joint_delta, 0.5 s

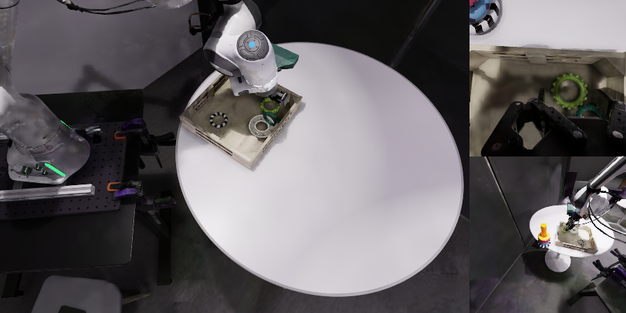R joints 14 36 1 -115 52 163 95, 629 160 53, 24 30 -92, 78 -63 0, 78. Camera 469 -437 826, 4 45 -89, 100 -8 0

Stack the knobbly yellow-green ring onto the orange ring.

R504514494510499506513501
